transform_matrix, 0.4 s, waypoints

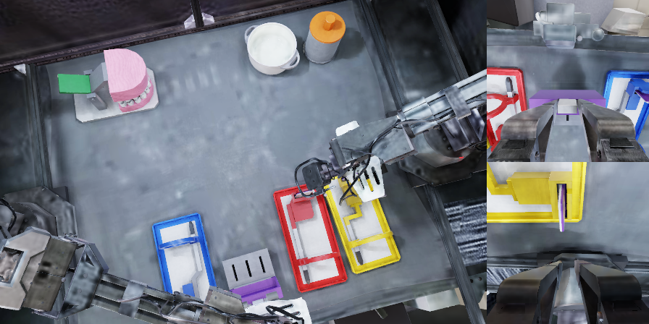R -32 -284 97, 1 -50 -87, 100 4 -1, 11. L -248 15 108, 7 0 -100, -5 100 0, 21. Camera -159 20 887, 24 -5 -97, -23 -97 -1
right matrix: -0.040 0.999 0.008 -0.032 0.868 0.039 -0.495 -0.284 -0.495 -0.012 -0.869 0.097; gripper: 0.011
left matrix: -0.996 -0.052 0.070 -0.248 -0.052 0.999 0.000 0.015 -0.070 -0.004 -0.998 0.108; gripper: 0.021

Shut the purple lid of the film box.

left matrix: -0.995 -0.054 -0.084 -0.237 -0.053 0.999 -0.008 0.016 0.084 -0.003 -0.996 0.113; gripper: 0.000
